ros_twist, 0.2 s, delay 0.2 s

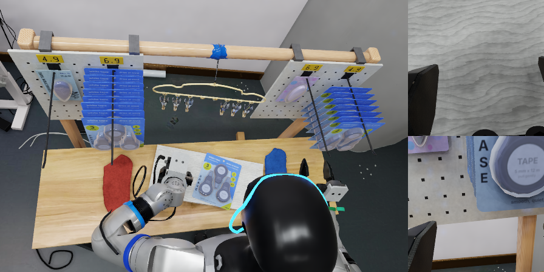R 251 -275 220, 99 -5 9, -4 -100 -5, 64. L 270 101 65, 62 -14 -77, -21 -98 0, 63. Camera -5 194 939, 41 -19 -89, -4 -98 19

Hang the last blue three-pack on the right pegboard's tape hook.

right_twist: {linear: {x: 0.014, y: 0.071, z: -0.087}, angular: {x: 0.04, y: 0.44, z: -0.06}}
right_gripper: {position: 0.064}
left_twist: {linear: {x: 0.000, y: 0.000, z: 0.000}, angular: {x: 0.00, y: 0.00, z: 0.00}}
left_gripper: {position: 0.064}
